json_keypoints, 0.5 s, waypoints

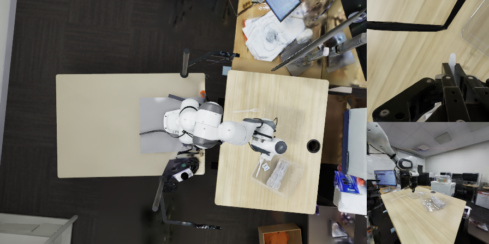R 464 -140 121, -1 1 -100, 93 37 -1, 9. Camera -66 0 2023, 2 0 -100, 100 -2 2
{"arm": {"points": [465.2, -140.9, 241.1, 450.6, -145.3, 121.2, 477.7, -134.6, 121.0]}}

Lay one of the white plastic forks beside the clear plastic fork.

{"arm": {"points": [381.4, -51.6, 229.5, 377.1, -60.5, 109.5, 386.9, -42.6, 109.5]}}
